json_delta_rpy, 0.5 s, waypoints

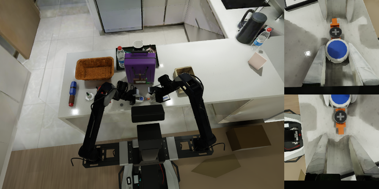R 355 -67 11, 6 62 -79, 100 -8 1, 35. L 364 8 10, -6 -87 -49, -100 7 -1, 36. Camera -141 27 1065, 46 -3 -89, -10 -100 -2

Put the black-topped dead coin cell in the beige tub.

{"right": {"position": {"x": 2.9, "y": 30.1, "z": 2.2}, "rotation": {"roll": -0.1, "pitch": 0.7, "yaw": 0.7}, "grip": 0.36}, "left": {"position": {"x": -1.9, "y": -1.5, "z": 0.0}, "rotation": {"roll": -0.1, "pitch": 0.0, "yaw": -0.3}, "grip": 0.00}}
